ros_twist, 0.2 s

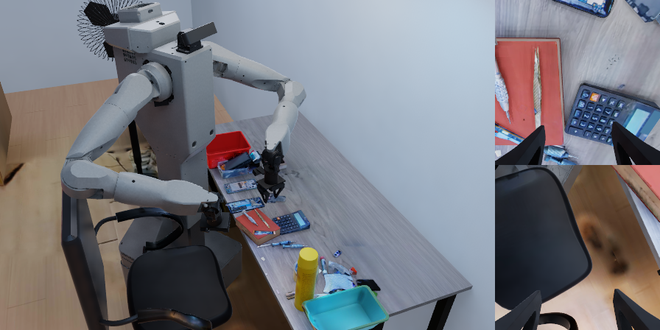R 422 -277 132, -18 33 -93, 87 49 0, 60. L 478 16 122, 0 0 -100, 34 94 0, 54. Camera 1248 -1262 1309, -47 68 -56, 82 57 0

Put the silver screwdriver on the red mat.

right_twist: {linear: {x: 0.000, y: 0.000, z: 0.000}, angular: {x: 0.00, y: 0.00, z: 0.00}}
right_gripper: {position: 0.060}
left_twist: {linear: {x: 0.040, y: 0.056, z: -0.003}, angular: {x: 0.02, y: 0.00, z: 0.02}}
left_gripper: {position: 0.060}
